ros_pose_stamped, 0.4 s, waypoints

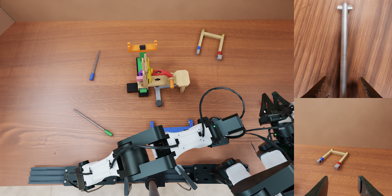R 256 -391 202, 99 13 -4, 13 -99 -1, 35. L 159 -275 17, 9 -49 -87, -98 -19 0, 35. Camera 62 30 787, 31 0 -95, -1 -100 0
right_pose: {position: {x: 0.2558, y: -0.3907, z: 0.2024}, orientation: {x: -0.719, y: -0.044, z: -0.692, w: 0.047}}
right_gripper: {position: 0.0353}
left_pose: {position: {x: 0.1586, y: -0.2749, z: 0.0170}, orientation: {x: 0.745, y: -0.615, z: 0.198, w: 0.165}}
left_gripper: {position: 0.0350}

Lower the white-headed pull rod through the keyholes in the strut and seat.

right_pose: {position: {x: 0.2558, y: -0.3908, z: 0.2026}, orientation: {x: -0.718, y: -0.044, z: -0.693, w: 0.045}}
right_gripper: {position: 0.0359}
left_pose: {position: {x: 0.1592, y: -0.2749, z: 0.0172}, orientation: {x: 0.745, y: -0.615, z: 0.198, w: 0.165}}
left_gripper: {position: 0.0000}
